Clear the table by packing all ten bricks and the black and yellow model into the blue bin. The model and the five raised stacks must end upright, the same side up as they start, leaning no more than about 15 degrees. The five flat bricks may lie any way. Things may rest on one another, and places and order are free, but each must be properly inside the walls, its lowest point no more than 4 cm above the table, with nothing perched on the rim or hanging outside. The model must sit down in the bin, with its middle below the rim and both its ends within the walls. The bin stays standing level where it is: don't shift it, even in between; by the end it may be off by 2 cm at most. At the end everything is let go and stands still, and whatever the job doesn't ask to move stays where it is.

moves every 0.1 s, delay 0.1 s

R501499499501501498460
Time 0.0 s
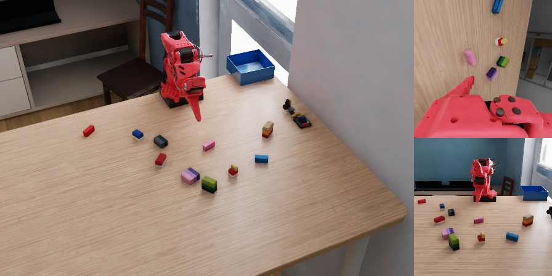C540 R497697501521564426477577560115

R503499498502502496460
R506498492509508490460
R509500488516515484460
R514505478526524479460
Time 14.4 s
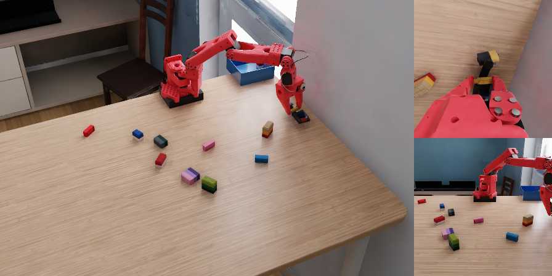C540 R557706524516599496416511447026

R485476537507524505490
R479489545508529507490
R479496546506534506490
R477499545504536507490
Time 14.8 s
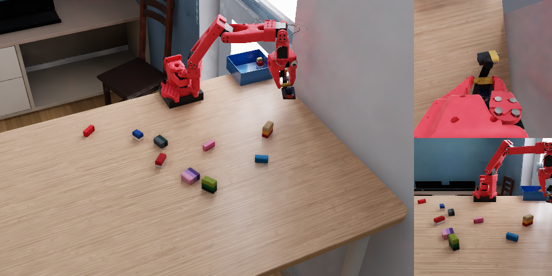C540 R551698538508600499401508486026

R476499542502536507490
R478499539500536507490
R480499538498536507490
R481502537496536507490
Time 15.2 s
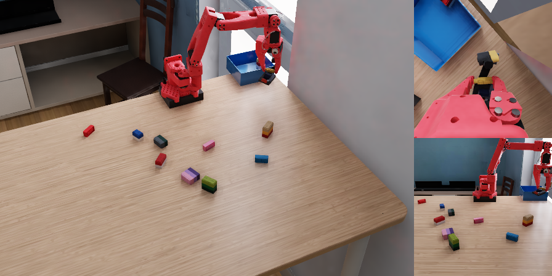C540 R543698555499600500409499542026

R483504536494535506490
R486504530493530505490
R488503526493525503490
R491503518495517502490
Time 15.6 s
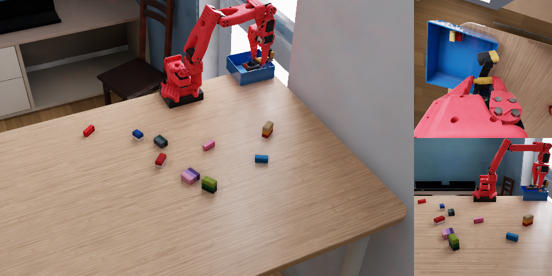C540 R537699569491599495441498581026

R494502512497509501490
R497501505498505501490
R498501503
R498500501
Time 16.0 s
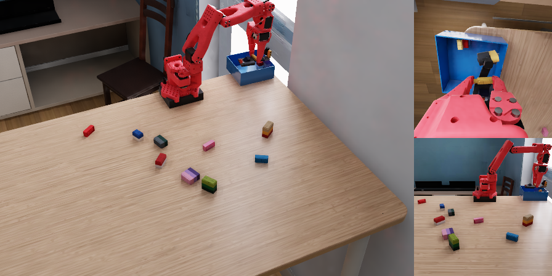C540 R535699573490599494452501588026

R498500501
R498500501
hold
hold
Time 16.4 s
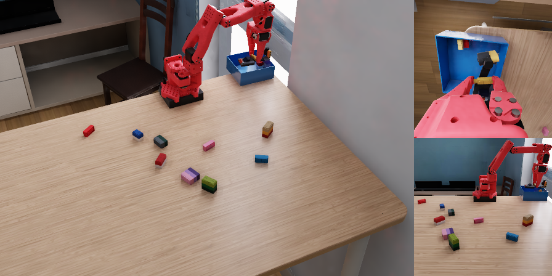C540 R535699573489599493452501588026

hold
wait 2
R500507501499499501490
R499513501
R499520501
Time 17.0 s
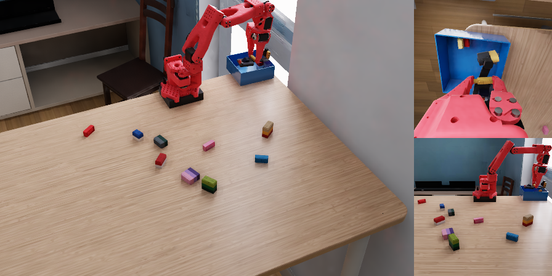C540 R534701573487599492452501588026

R499525501
R500522500
R500519499
R504513499501500499506
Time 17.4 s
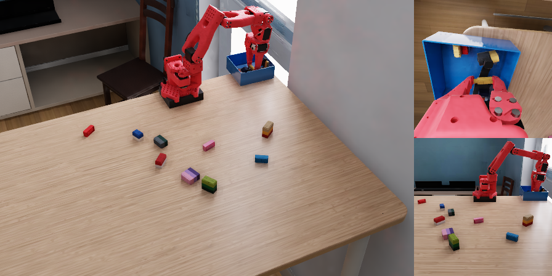C540 R534709573487599492452501587026

R507507498
R505504498501500499508
R501502498
R501502498501500498514
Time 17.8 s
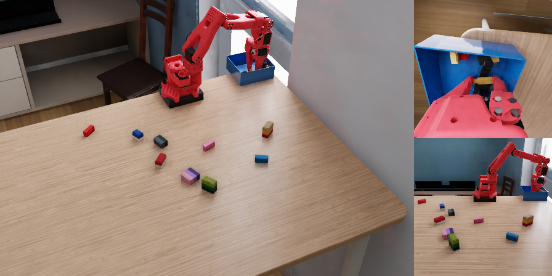C540 R534712573487599491451501587026

R501502498501500499506
R502501498
R503500499
R503500499
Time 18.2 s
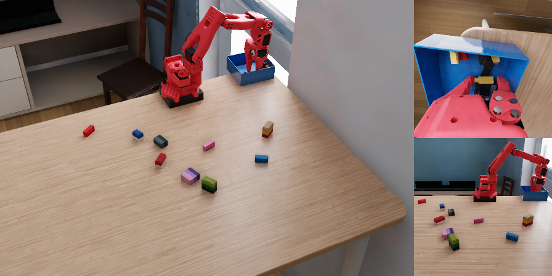C540 R534713573486599491451501587033

R503500499
R502500500
hold
hold
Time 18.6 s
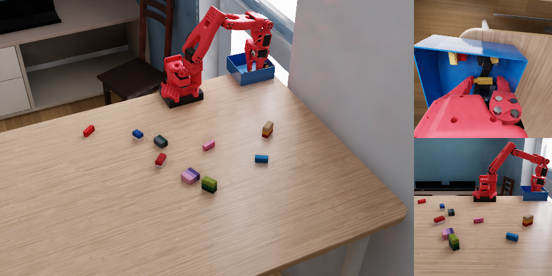C540 R534713573487599492451501587033

hold
hold
R499493502
R498487504
R499474502
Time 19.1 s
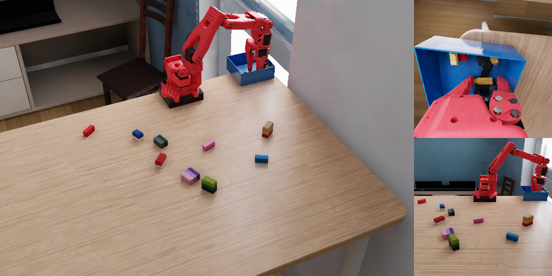C540 R535712573488599493451501587033

R499464498
R499472489500502501500
R498484480500503502500
R497493462501507501511
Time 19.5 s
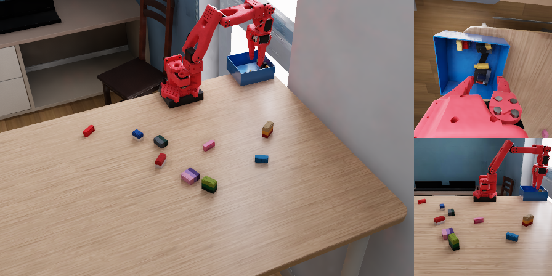C540 R535700571489599494452500588033

R495498450503510499511
R492500444503513498508
R487500443503514498500
R483500446502514498500
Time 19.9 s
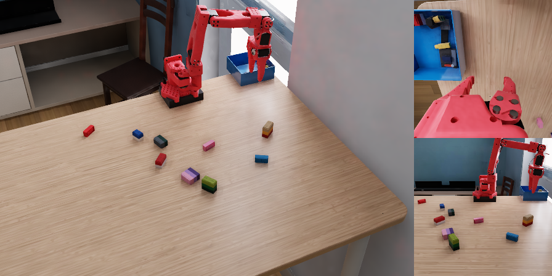C540 R532699550488599498465497594042

R482499449502514497500
R480500453502514497500
R478500454501514497500
R476500456501513497500
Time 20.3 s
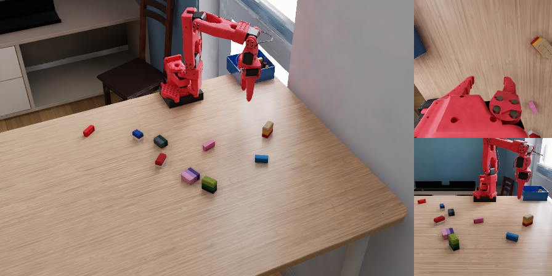C540 R525699529492600503483495598043

R474499456500514497500
R471500456500514497500
R468501455500514498500
R463502455499514498500
